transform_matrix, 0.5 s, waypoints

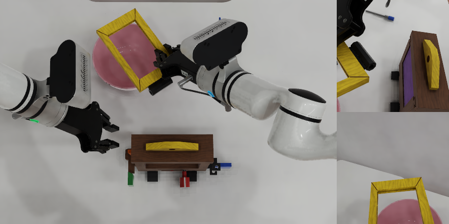R 497 14 173, 56 54 -63, 59 -79 -17, 13. L 341 111 152, -11 -53 -84, -99 -5 16, 25. Camera 165 5 950, 27 0 -96, 0 -100 0
right matrix: 0.591 0.585 0.556 0.497 0.275 -0.793 0.543 0.014 0.758 -0.168 -0.630 0.173; gripper: 0.013
left matrix: 0.124 -0.987 -0.106 0.341 -0.845 -0.049 -0.533 0.111 0.521 0.155 -0.839 0.152; gripper: 0.025

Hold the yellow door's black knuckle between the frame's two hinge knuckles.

right matrix: 0.067 0.735 0.675 0.398 0.450 -0.626 0.637 -0.088 0.890 0.261 -0.372 0.215; gripper: 0.000
left matrix: 0.352 -0.892 -0.284 0.306 -0.784 -0.115 -0.610 0.037 0.512 0.438 -0.739 0.269
